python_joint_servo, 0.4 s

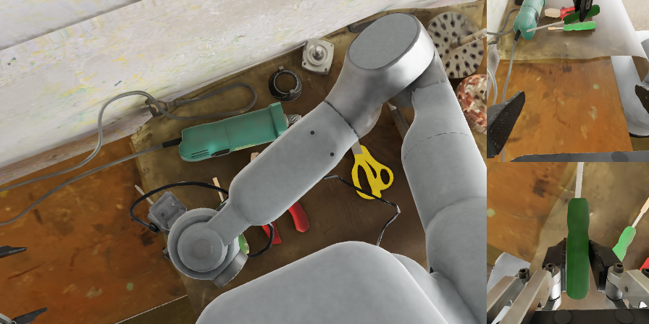R joints 2 76 -77 115 134 -5 80, 243 76 112, 16 6 -99, 42 -91 1, 23. L joints 122 1 -49 -91 -45 -32 62, 266 322 191, 0 -78 -63, -100 0 0, 100. Camera 96 29 1292, 19 -8 -98, -39 -92 0
right.servo_j([0.039, 1.319, -1.344, 2.015, 2.336, -0.084, 1.400])
right.gripper.move(0.023)
left.servo_j([2.133, 0.010, -0.863, -1.584, -0.780, -0.555, 1.083])
left.gripper.move(0.100)

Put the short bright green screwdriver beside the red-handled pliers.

right.servo_j([0.104, 1.179, -1.406, 2.149, 2.364, 0.123, 1.389])
right.gripper.move(0.000)
